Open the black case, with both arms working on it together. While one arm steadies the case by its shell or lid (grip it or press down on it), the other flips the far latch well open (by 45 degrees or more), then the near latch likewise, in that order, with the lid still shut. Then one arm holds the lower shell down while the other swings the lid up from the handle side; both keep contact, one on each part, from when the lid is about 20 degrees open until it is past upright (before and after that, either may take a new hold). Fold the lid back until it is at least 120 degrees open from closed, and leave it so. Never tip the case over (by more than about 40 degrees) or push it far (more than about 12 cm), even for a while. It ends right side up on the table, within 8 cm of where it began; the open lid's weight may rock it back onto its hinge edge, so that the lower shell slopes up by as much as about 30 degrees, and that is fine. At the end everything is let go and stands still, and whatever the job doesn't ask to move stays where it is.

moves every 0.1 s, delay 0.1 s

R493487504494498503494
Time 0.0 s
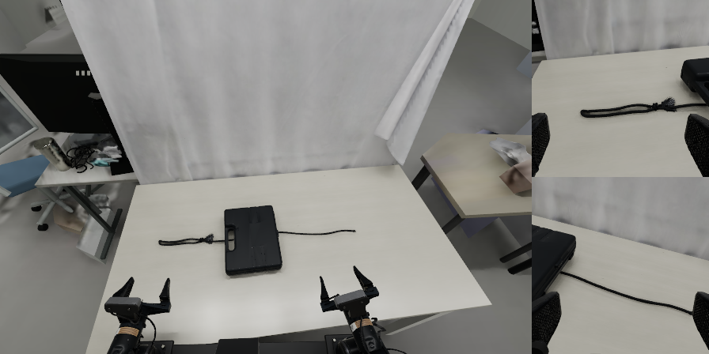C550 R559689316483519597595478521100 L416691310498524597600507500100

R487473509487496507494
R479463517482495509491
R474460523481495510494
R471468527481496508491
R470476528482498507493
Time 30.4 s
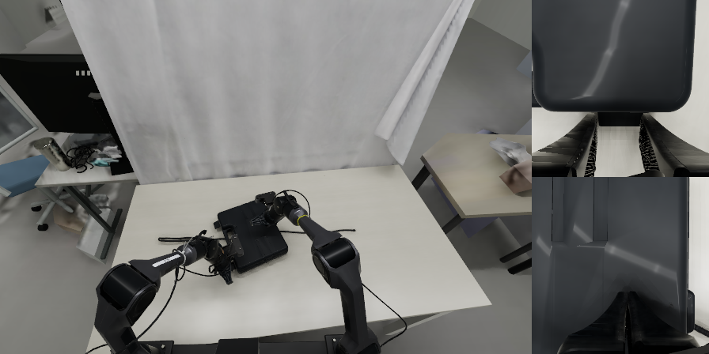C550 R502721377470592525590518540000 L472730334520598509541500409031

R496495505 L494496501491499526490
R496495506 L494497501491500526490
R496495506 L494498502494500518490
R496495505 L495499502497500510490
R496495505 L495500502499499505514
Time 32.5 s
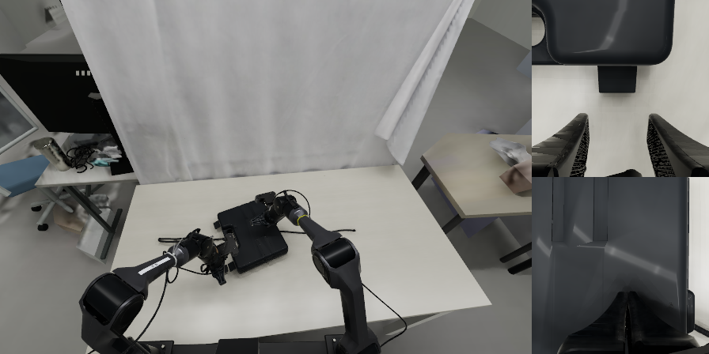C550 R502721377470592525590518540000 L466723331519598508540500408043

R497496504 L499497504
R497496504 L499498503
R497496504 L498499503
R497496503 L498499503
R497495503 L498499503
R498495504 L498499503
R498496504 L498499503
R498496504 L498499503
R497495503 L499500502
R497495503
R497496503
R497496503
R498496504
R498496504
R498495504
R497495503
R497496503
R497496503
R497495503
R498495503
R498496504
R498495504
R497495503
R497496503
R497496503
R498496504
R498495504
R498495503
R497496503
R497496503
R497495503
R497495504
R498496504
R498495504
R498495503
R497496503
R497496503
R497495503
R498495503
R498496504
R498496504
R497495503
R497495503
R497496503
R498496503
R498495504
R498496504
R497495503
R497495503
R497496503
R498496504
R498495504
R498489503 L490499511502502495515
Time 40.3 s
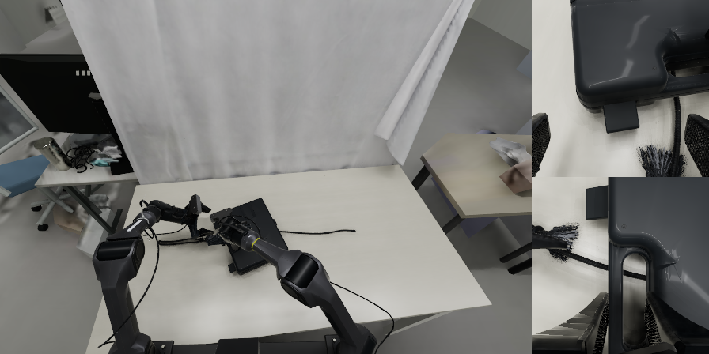C550 R468720360485592537592499540027 L449719377571567522525506403099

R493496503503499504500 L504497498
R493493503503500503500 L503497499
R493490503503500503500 L503497499
R494489503503500503500 L503497499
R493488503503500504500 L503498499
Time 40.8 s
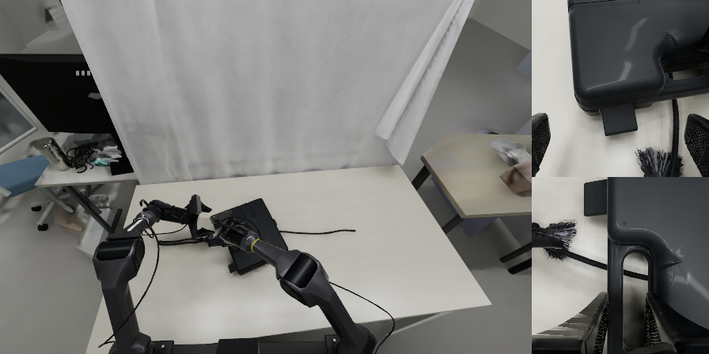C550 R468722360485592537591499540027 L449719377572566522524505403099

R493488503503500504500 L503498499
R493488503503499504500 L503498499
R493488503503499504500 L503498499
R493488503503499504500 L503498499
R493488503503500504500 L502498499
R493488503503500504500 L501498500
R494489502503500503500
R494489502503500503500
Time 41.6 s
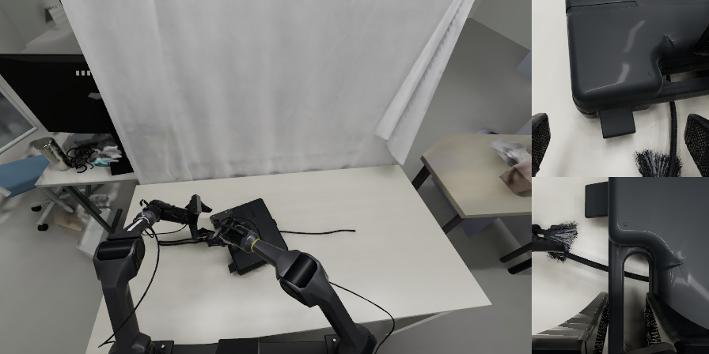C550 R468722360484591538591499540027 L450719377573565521523505403099

R494489502503500503500
R494489502502499503500
R494489501502499503500
R495489501502499503500
R495489502502500503500
R495489502502500503500
R495489502502500503500
R495489501502499503500
R492489499502499503500
R491490497502500503500
R491494497502500503500
R493497498502500503500
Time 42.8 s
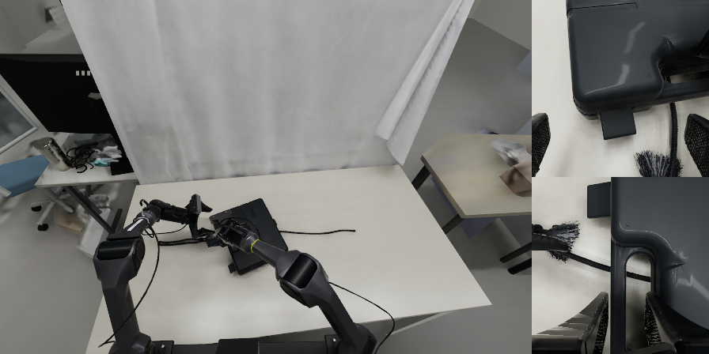C550 R467722359484591538591499541027 L450718377573565521523505403099

R495501500502500502500
R497504500
R498505500
R498506499
R498505499
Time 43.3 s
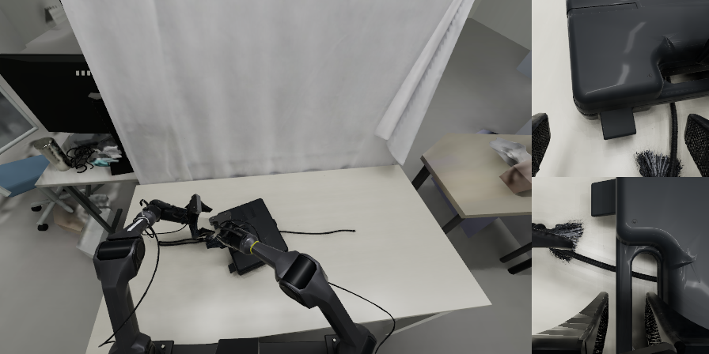C550 R467724359483591539592500540027 L450718377573565521523505403099

R497506500
R497507500
R498506500
R498504499
R497501500
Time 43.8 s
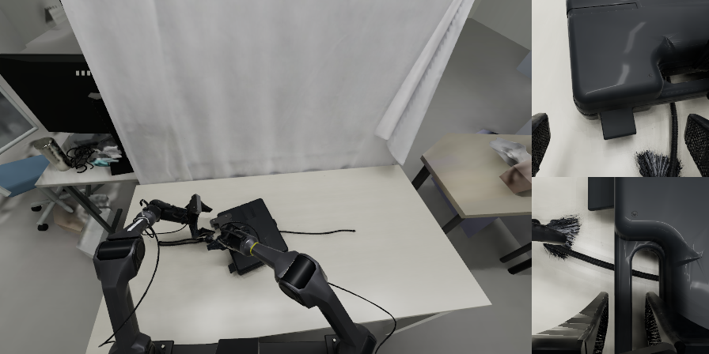C550 R467727359483591539592500540027 L450718377573565521523505403099

R497499500
R497499500
R497499500
R497499500
R497499500
R497499500
R498499500
hold
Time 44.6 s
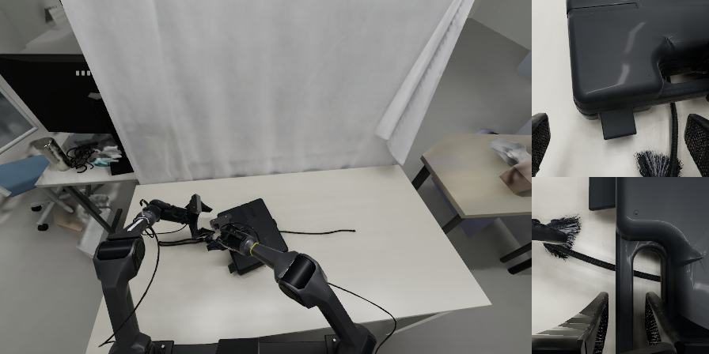C550 R467727359483590539592500540027 L450718377573565521523505403099

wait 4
R499499500500500501492
R499499500500499501492
R500499500500500500485
R500499500500500500487
R500498500500500500490
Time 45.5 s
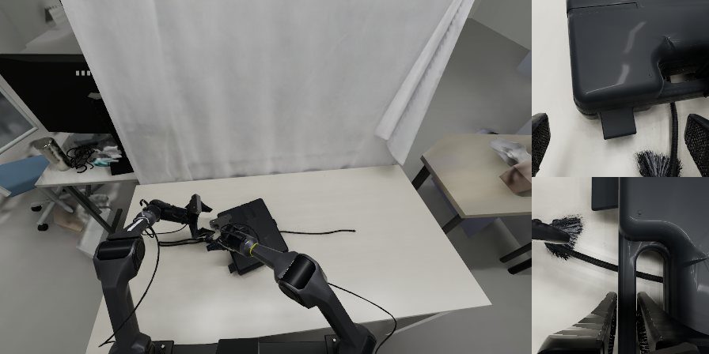C550 R466727359482590540591500541014 L450718377573565521523505403099

R501499500500500500491
R501499500500500500495
R501498500500500500495
R502491501498500504495
R504483501497500509490
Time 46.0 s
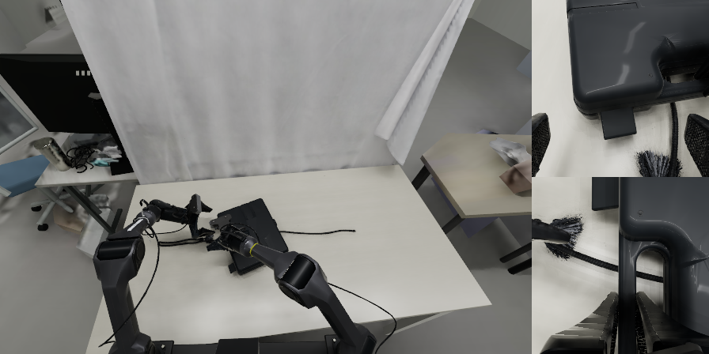C550 R466727359482590540591500541013 L450718377573565521523505403099

R505476500495499512490
R506470504494500515490
R507467507494502517490
R508467508494503518490
R506475507497503513490
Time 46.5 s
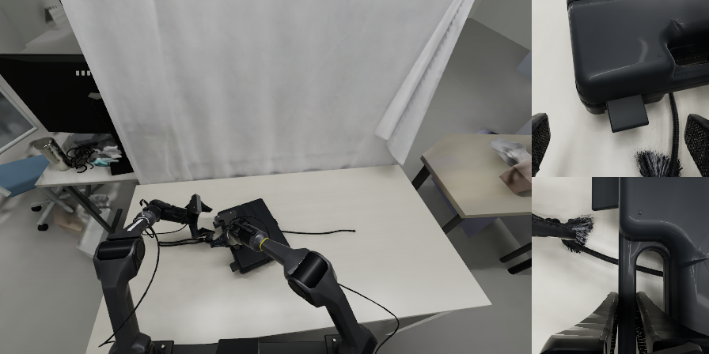C550 R468721358470590532589514544013 L450718377573565521523505403099

R503483506498503509490
R501489504499503505490
R501491504500502504490
R500491504500503504490
R501491504500503504490
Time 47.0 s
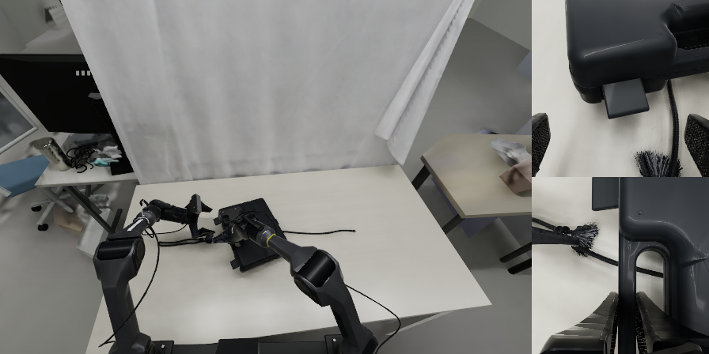C550 R469718358464589530588521543013 L450718377573565521523505403099

R500491505500503504490
R500491505500503504490
R500491504500503504490
R500490504500503504490
R500491504500503504490
R501491505500503504490
R500490505500503504490
R500490504500503504490 L506506499501499501500
R501491504500503504490 L513513498501499502500
R500491504500503504490 L517517500501498503500
R500491504500503504490 L523518501501499504500
R501491504500503504490 L524516504501499505500
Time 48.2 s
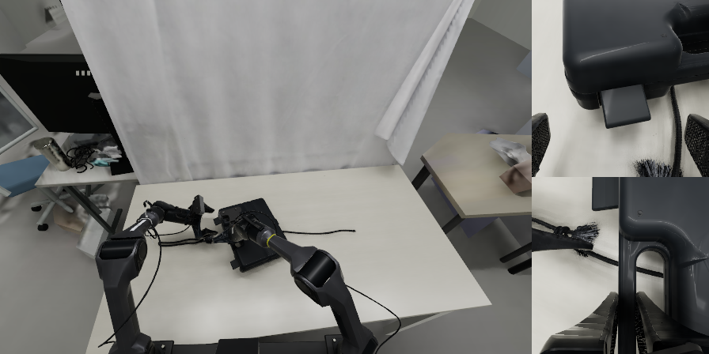C550 R469718358464588530588521543013 L453721377572566522525505403099

R500491504500503504490 L524514507501499505500
R500491504500503503490 L517503506501499503500
R500490504500503503490 L509492506501499502500
R500490504499503504490 L503491504
R500491504499502503490 L501493503
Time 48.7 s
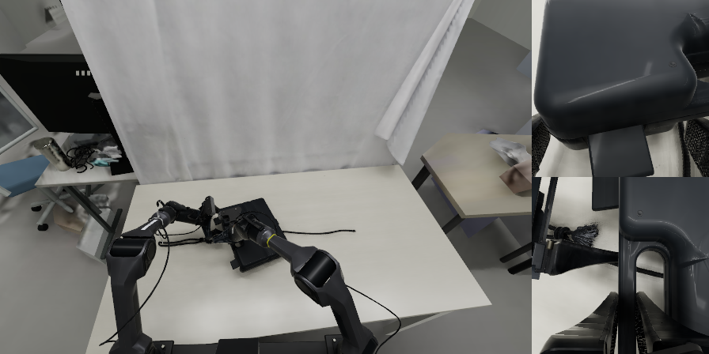C550 R469718358464588530588521543013 L460724379570568522525505403099

R500491504500502503490 L501493502
R500491504500502503490 L502493502
R500491504500502503490 L502493502
R500491504500502503490 L502493502
R500491504500502503490 L502493502503500501460
R500491503500502503490 L502493502503500501460
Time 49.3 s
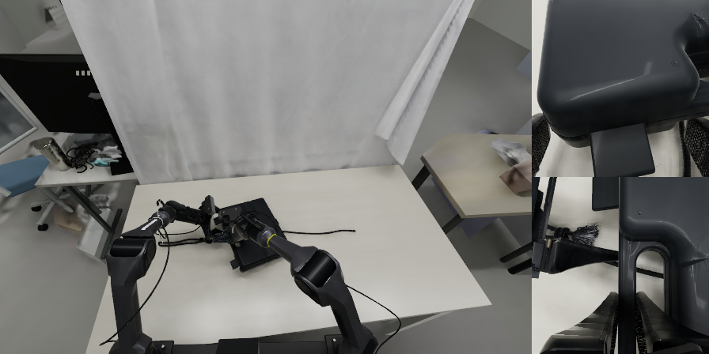C550 R469718359464588530588522542013 L460724379570569522526504403093

R500493502 L502494502502500501460
R500494502 L502495502502500501460
R500494502 L501495502503500501460
R503483503498502505490 L501495502
R507472504497501509490 L501495502
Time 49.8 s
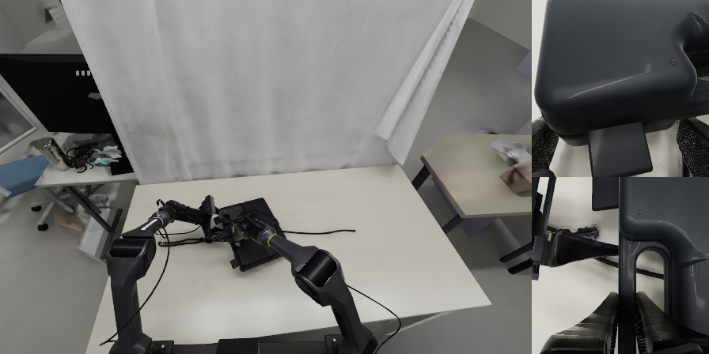C550 R469717359463588530588523542013 L460723379569569522526504403087

R511464506495501512490 L501495502
R513457507495502514490 L500497502504501501490
R514455508495503514490 L498499502504502502490
R514458508496503513490 L497501502504502502490
R512463507497504511490 L496503502504502503490
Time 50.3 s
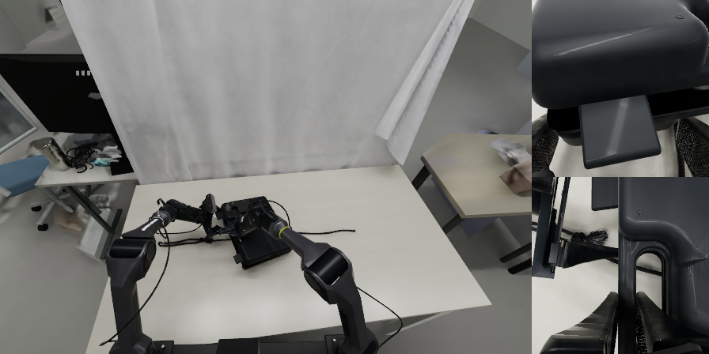C550 R473709360453585522584536542013 L462721379570568522528503404087

R508470507499504508490 L496503502503502503490
R505476507501504506490 L495504501503502503490
R503480507501504505490 L495505501503502503490
R503480507502504504490 L494505502504502503490
R502486507502504504490 L494503502504502503490
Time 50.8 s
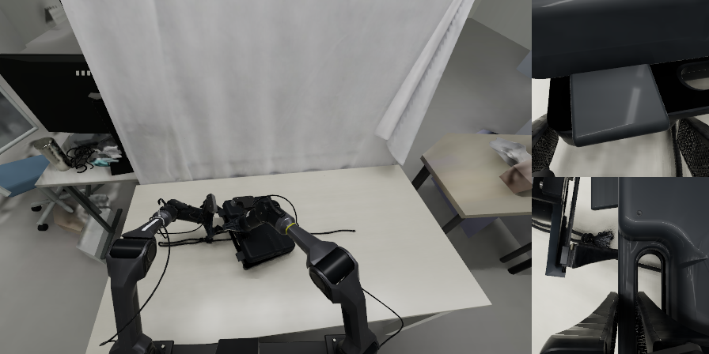C550 R475706360449584519582541540013 L463721379571567522527503404087

R502491507502504504490 L494502502503502503490
R502494507502504504490 L494501501503502503490
R502493507502504504490 L494501502503502503490
R502495507502504503490 L495500502503502503490
R503496508502504503490 L495499502503502502490
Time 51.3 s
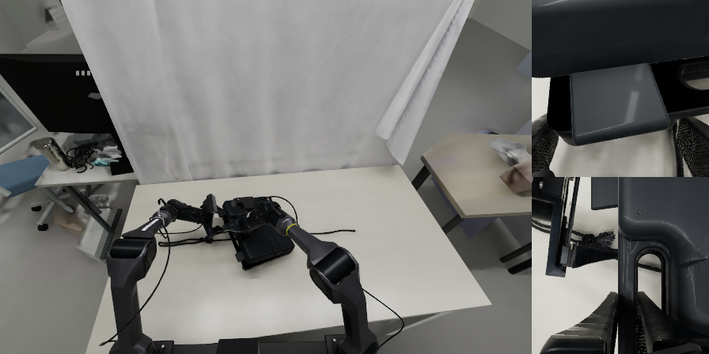C550 R475706360447583519581542540013 L462721379570568522527504404087

R503499508501503502490 L496498502503502502490
R503501508501503502490 L496497502503501502490
R503501508501503502490 L497496502502501501490
R504501508501503502490 L497496501502501501490
R504500508501503501490 L497496501
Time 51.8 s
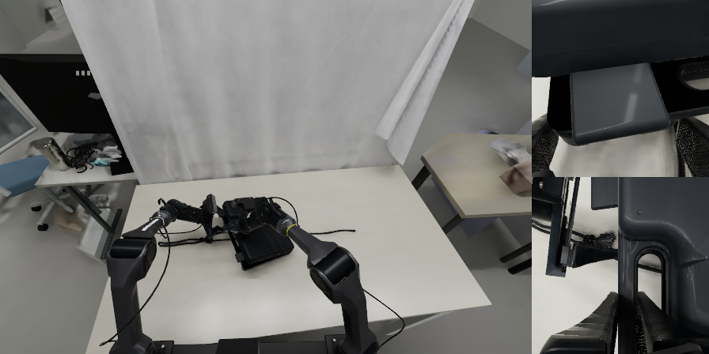C550 R474707360446582519581543540013 L462721379569569522527504404087

R504500508501504501490 L497496501
R504500507501504501490 L497496501
R504500507501504501490 L497496501
R503500508501504501490 L497497501
R504500508501503501490 L497497501
R504500507501503501490 L497497501
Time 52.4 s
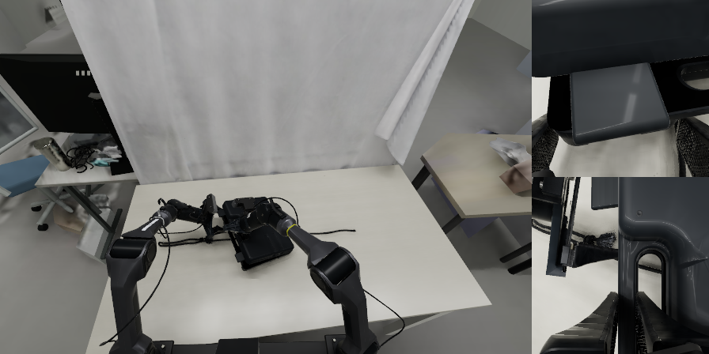C550 R474707360446582520581544540013 L462721379569569522526505404087

R504501507501503501490 L497497501
R504501507501503501490 L497497501
R504500508501503501490 L497497501
R504501507501503501490 L497497500
R504500507501503501490 L497498500
R504501507501503501490 L498498500
R504501507500503500490 L498498500
R504501507501503500490 L498498500
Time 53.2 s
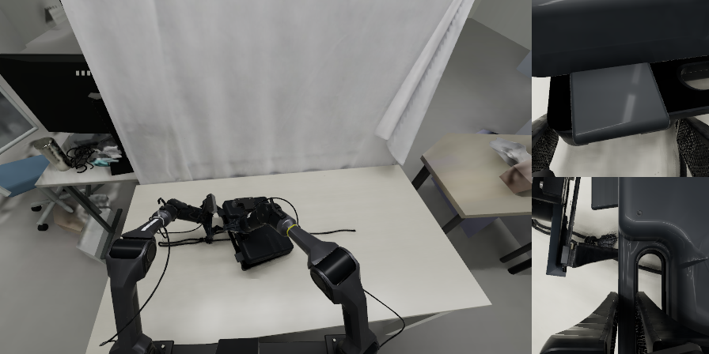C550 R474707360445581520580544540013 L462721379569569523526506404087

R504501507501503500490 L498498500
R504501507500503500490 L498498500
R504501507500503500490 L498498500
R504501507501503500490 L498498500
R504501507501503500490 L498499500
R504501507500503500490
R505501507500503500490
R505501507500503500490
R505502507500503500490
R505501507500503500490
R505501507500503500490
R505501507500503500490
R505502507500503500490
R505502507500503500490
R505502507500503500515
R505503507500503500515
R503507507501503499511
R498511504502501497500 L502500499
R498510503503500497500 L503500499
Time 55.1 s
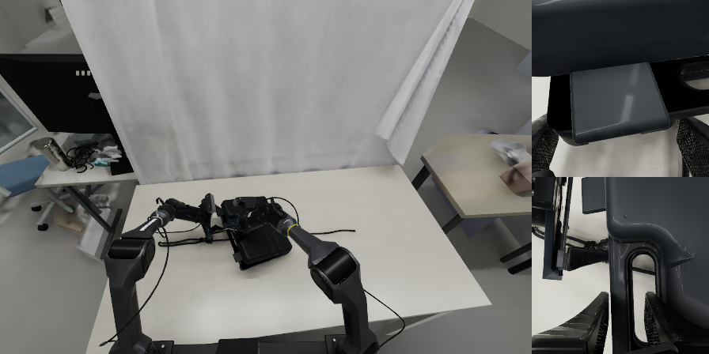C550 R474706361445581522581546536026 L460720380569569523526507404087

R496512502503499496500 L503500499
R495515501502498495500 L503500499
R494517497501497495500 L504500499
R493519495501496495500 L504501499
R492521494501495494500 L504500499
